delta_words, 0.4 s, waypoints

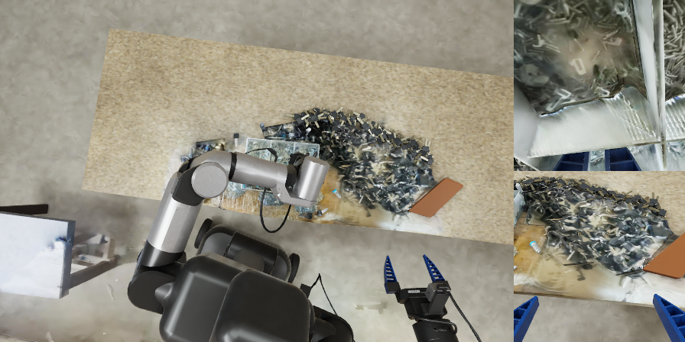R 428 861 -192, -3 57 82, 100 2 2, 102. L 168 1006 116, 12 94 32, -94 0 35, 11. Camera 1034, 0 100 8, 100 0 0

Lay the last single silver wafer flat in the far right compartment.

R open 1 L up 10 near 2 cw 1 close 1
